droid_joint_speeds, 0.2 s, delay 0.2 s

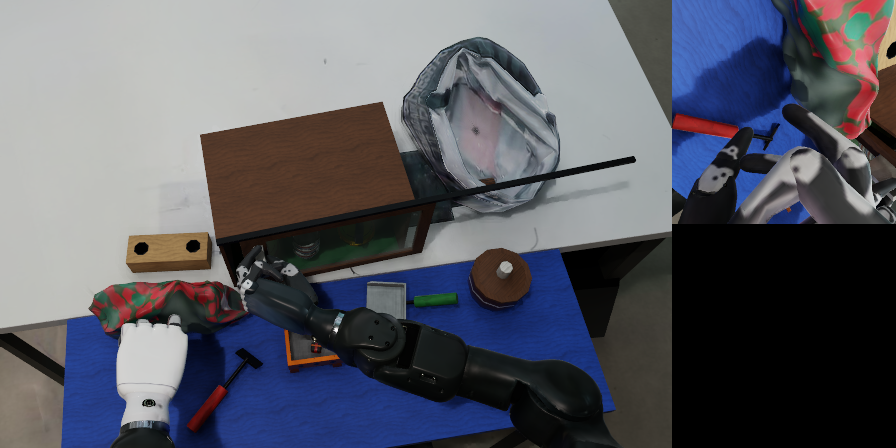R joints -53 -13 61 10 -122 -5 4, 523 104 138, 75 16 -64, -19 98 2, 14, tips -74 92 150, -80 130 159, -83 101 130, -110 121 131, -97 103 84. L joints -14 17 -3 -39 90 -4 -61, 415 239 112, 34 -28 -90, 89 -21 40, 53, tips 66 88 156, 70 158 161, 74 111 130, 101 133 132, 88 112 84. Camera 140 38 957, 46 -5 -89, -11 -99 0

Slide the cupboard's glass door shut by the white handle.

[-0.02, 0.08, 0.01, 0.06, -0.02, 0.01, 0.03, 1.00, 0.000, 0.000, 0.000, 0.000, 0.000, 0.000, 0.000, 0.000, 0.000, 0.000, 0.000, 0.000, 0.000, 0.000, 0.000, 0.00, 0.00, 0.00, 0.00, 0.00, 0.00, 0.00, 0.32, 0.000, 0.000, 0.000, 0.000, 0.000, 0.000, 0.000, 0.000, 0.000, 0.000, 0.000, 0.000, 0.000, 0.000, 0.000]
